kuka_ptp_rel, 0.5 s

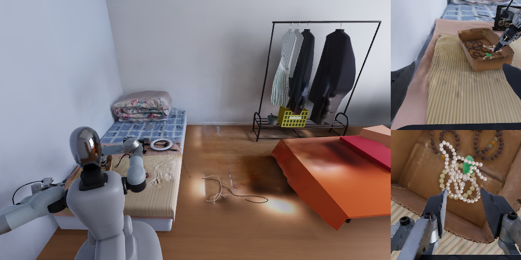R joints 34 87 -84 58 137 -37 35, 676 94 81, 40 17 -90, 40 -92 0, 37. L joints -25 28 83 -134 -72 -8 -5, 424 342 248, 93 -23 -28, -24 -97 -2, 92. Camera -924 -256 1275, 82 -29 -49, -33 -94 0

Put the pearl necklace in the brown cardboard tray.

R: PTP_REL {A1 -1.91, A2 2.50, A3 -2.33, A4 -3.90, A5 -0.90, A6 0.93, A7 -2.91}
R: GRIP(0.0)
L: GRIP(92.2)
